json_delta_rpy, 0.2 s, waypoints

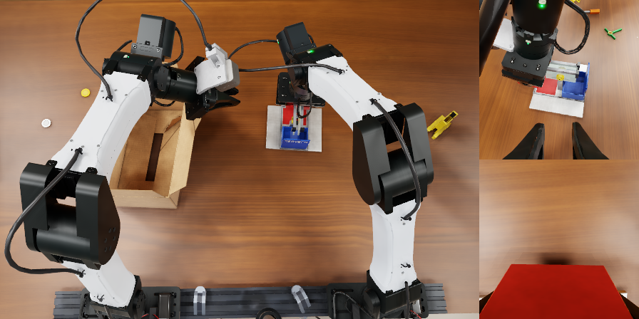R 460 -121 36, 23 -8 -97, -11 -99 6, 60. L 383 37 198, 7 -82 -57, -100 -9 1, 21. Camera 32 32 908, 30 -1 -95, -2 -100 0

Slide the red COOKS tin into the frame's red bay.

{"right": {"position": {"x": -2.2, "y": 2.8, "z": -8.0}, "rotation": {"roll": 0.1, "pitch": 0.6, "yaw": 0.3}, "grip": 0.52}, "left": {"position": {"x": 0.2, "y": 0.0, "z": 0.1}, "rotation": {"roll": 0.0, "pitch": -0.1, "yaw": 0.0}, "grip": 0.21}}
